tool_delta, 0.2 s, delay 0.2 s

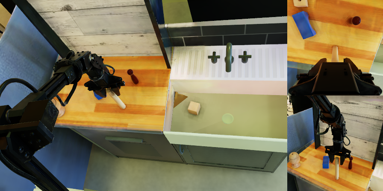R -263 630 336, 0 100 1, 100 0 2, 34. Camera 828, -24 87 43, 97 26 0

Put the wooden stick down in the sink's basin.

R499500501500500500466
